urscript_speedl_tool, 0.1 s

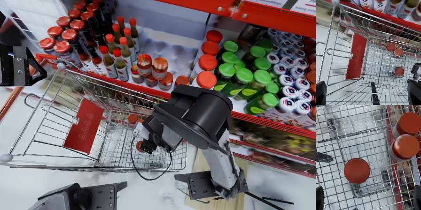R -28 694 162, -46 87 18, 34 -1 94, 91. L -282 242 189, -4 87 49, 100 1 7, 87. Camera 562, 5 89 45, 100 -5 0

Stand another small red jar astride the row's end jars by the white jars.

speedl(in_tool([-0.035, -0.037, 0.120, 0.09, -0.04, -0.19]), a=5) # right
rq_move(15) # right
speedl(in_tool([0.000, 0.000, 0.000, 0.00, 0.00, 0.00]), a=5) # left
rq_move(30) # left
